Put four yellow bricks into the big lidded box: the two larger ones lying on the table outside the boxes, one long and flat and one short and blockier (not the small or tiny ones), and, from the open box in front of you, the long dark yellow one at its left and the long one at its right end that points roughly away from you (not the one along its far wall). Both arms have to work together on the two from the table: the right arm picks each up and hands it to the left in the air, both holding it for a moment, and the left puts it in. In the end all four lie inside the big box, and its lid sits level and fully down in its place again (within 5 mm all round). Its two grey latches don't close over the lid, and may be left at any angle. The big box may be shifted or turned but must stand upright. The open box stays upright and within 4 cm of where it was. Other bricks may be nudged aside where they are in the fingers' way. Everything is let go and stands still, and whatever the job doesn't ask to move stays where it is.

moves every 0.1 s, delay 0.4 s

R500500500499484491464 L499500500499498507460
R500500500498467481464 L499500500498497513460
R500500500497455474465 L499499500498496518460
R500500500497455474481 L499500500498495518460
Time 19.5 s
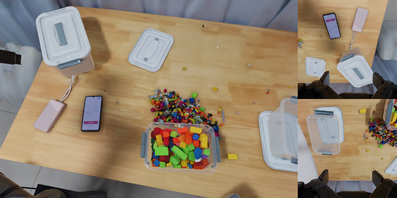C565 R610601290507587549401499515088 L410599323508587548401500517087

R500500500497455475500 L499500500498495518469
R500500500497455475500 L499499501497495518475
R500500500497455475500 L499499501497496518488
R501499500498455475500 L499499501498495518500
R501499500498455475500 L499500500498496518500
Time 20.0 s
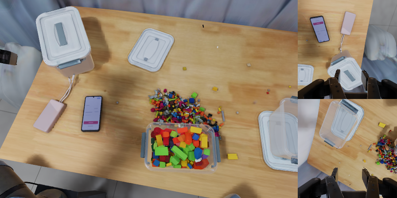C565 R610601290507587549416531456052 L410599323483588545403476510033

R501499500498455475500 L499499500498495518500
R500499500497455474500 L499499500497496518500
R500499500497455474500 L500499500498495518500
R500499500498472483500 L500499500498497511500
R501499500500488493500 L501499501500499505500
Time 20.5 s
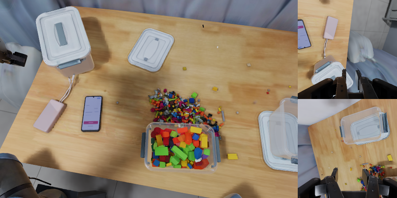C565 R610601290506587549481549415052 L409599323456580540414450505021

hold
hold
hold
hold
L501501502500499501500
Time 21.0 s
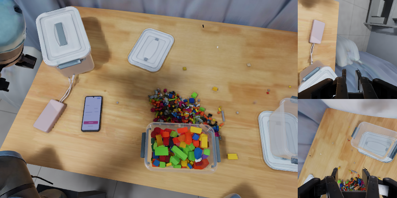C565 R610601290507587549526546415052 L409599323442573537422437503021

L505501507499498503500
L511502514498496506500
L518504523497495509500
L523508530497493513500
L528513538497493515500
L532520543497492517500
L535528548497492519500
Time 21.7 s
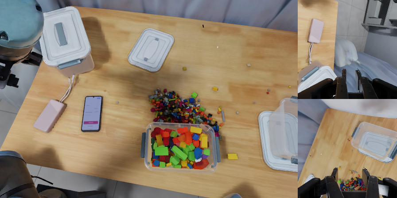C565 R610601290507587549526546415052 L412599327437570534426432501021

L536537551497492521500
L535546553497494521500
L533555553497495521500
L529561551497496520500
L525566547497496520500
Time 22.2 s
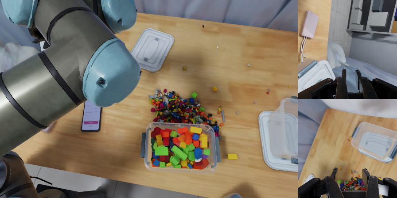C565 R610601290507587549526546415052 L428609346416550523448415496021

L520569542496498518500
L515568536496499517500
L510564530497500514500
L506555523498499512500
L503542516498500508500
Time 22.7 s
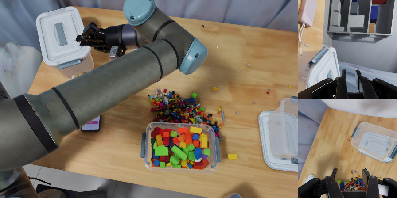C565 R610601290507587549526546415052 L441634366404525516474403497021

L501526510498500505500
L499512504
L499504502
hold
hold
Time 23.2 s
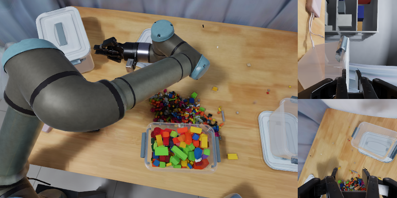C565 R610601290507587549526546415052 L445659378401506515494400501021

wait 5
L495501501
L489502502
L486502502
L486500502
L487499502
L487499501
L492498501
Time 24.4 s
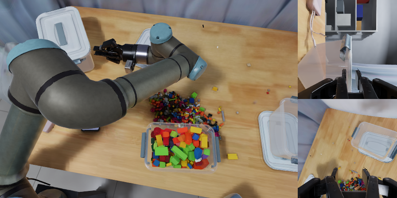C565 R610601290507587549526546415052 L442661379401505515495400501021

L496498500
hold
L500498500501500500478
L500498500501500500478
L500488500500500500479
